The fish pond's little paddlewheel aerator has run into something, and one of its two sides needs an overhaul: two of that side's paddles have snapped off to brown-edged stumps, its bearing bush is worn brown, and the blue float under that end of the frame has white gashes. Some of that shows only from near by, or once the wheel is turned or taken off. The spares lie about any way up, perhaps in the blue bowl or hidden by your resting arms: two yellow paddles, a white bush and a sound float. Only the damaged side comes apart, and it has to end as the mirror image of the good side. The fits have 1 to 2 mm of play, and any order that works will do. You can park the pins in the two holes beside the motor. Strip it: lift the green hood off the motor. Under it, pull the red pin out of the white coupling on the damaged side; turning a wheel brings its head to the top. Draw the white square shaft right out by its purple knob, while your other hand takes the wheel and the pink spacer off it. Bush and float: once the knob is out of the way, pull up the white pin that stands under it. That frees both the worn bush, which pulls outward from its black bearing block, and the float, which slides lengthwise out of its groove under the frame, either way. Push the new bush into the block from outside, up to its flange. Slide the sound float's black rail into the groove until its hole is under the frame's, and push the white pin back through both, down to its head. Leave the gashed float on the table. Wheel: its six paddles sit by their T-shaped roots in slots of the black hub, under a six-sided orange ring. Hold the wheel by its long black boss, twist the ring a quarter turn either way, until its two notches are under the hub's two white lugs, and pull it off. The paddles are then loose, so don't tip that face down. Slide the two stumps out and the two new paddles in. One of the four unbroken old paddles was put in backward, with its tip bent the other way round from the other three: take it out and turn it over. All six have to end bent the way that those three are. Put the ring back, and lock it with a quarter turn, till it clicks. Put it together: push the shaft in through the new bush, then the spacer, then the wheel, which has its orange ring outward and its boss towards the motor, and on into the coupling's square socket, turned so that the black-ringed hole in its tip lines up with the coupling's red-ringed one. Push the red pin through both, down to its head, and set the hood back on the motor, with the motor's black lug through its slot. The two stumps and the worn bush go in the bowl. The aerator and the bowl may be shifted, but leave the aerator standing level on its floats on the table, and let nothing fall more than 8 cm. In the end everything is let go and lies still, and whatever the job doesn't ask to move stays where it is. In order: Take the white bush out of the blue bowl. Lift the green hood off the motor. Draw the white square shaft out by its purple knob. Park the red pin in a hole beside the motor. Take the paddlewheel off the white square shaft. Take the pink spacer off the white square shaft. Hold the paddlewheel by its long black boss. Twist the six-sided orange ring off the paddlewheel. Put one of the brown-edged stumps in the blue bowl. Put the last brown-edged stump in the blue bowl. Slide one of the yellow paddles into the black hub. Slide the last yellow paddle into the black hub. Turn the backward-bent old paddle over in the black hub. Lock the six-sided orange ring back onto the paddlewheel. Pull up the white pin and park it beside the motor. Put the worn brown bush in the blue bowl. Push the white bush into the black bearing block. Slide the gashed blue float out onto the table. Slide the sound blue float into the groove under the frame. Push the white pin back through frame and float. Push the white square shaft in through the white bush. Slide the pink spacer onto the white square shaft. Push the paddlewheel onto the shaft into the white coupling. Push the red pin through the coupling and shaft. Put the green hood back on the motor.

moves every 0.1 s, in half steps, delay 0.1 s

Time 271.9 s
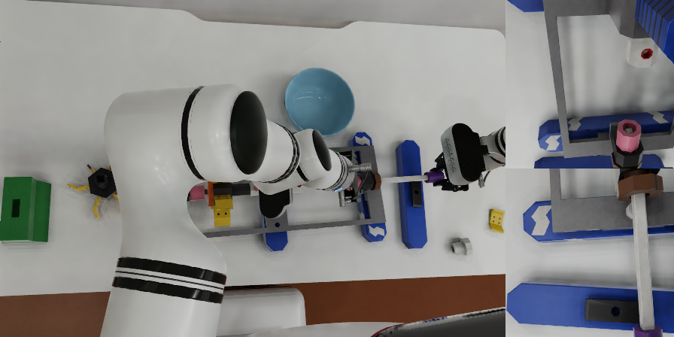C574 R634705295499600495491505599022e635576271 L582687288557582511493492599040e506575272

L511504507
L506502503
hold
hold
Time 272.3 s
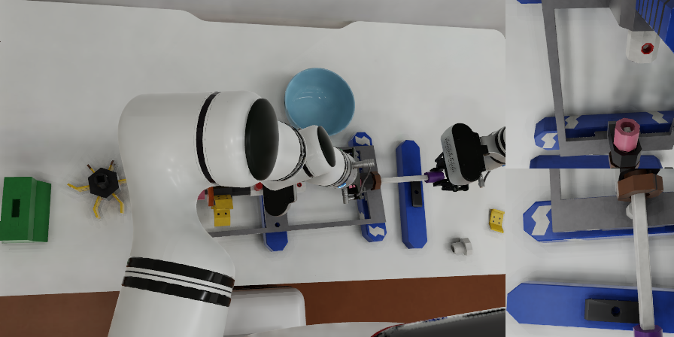C574 R634705295499600495491505599022e635576271 L584688290557582511491493599040e508576271

hold
L498528498
L496550500
L494556495
L496538496
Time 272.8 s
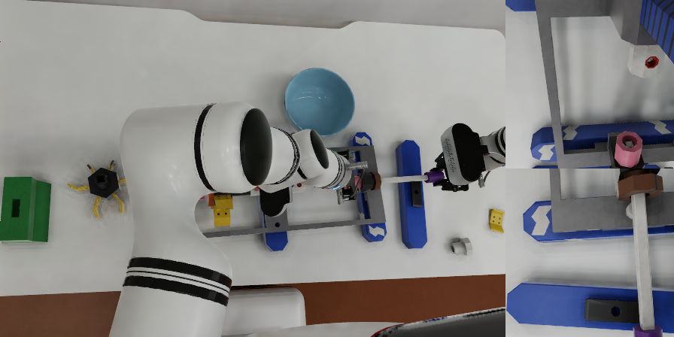C574 R634705295499600495491505599022e635576271 L583694290557582511491493599040e508581271

L504528498
L512524499
L512524499
L510520497
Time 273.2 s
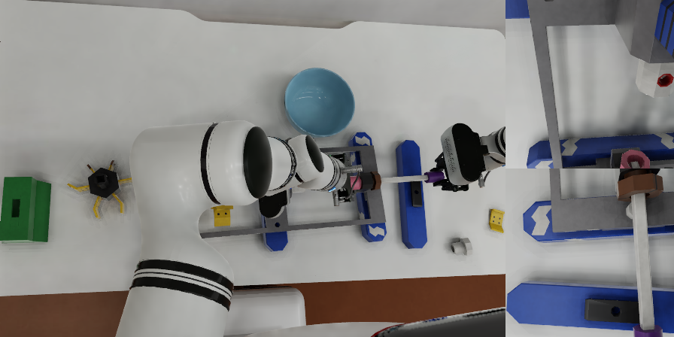C574 R634705295499600495491505599022e635576271 L584700290557582511491493599040e509587269

L508516499
L506512499
L506512499
L508512499
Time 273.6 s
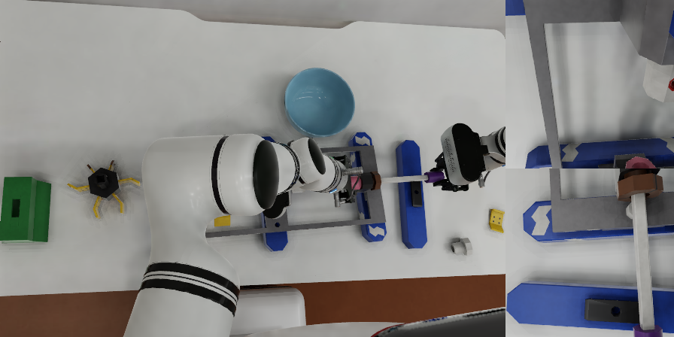C574 R634705295499600495491505599022e635576271 L586703290557582511492493599040e511591268

L508512499
L504508498
hold
L500500498498500500492
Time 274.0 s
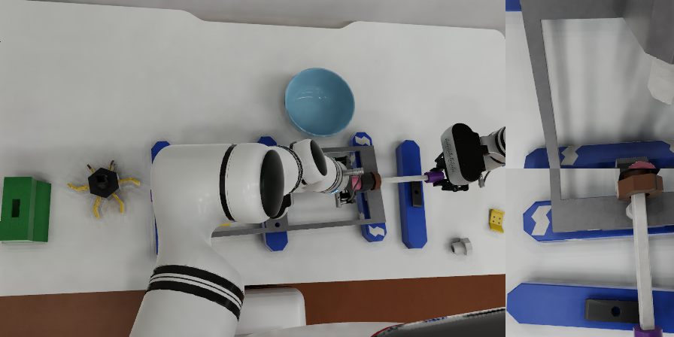C574 R634705295499600495491505599022e635576271 L587705290557582511492493599040e513593267

L500500500498500500492
L502500500500500500484
L502500500500500500484
L500498500500500500484
